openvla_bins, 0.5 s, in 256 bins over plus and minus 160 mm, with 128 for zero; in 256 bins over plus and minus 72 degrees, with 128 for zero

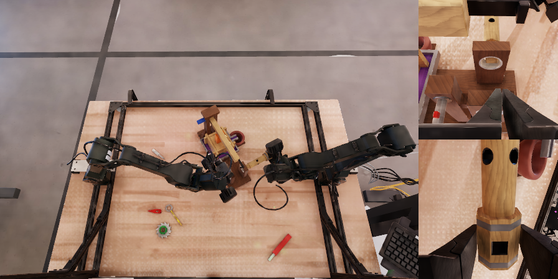R 246 65 1033, -32 -27 91, -35 -86 -37, 32. L 81 134 966, 69 -6 73, 47 80 -38, 0. Camera 1043, -1 -43 -90

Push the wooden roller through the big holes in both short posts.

121 132 126 128 128 128 62 128 128 128 128 128 128 0
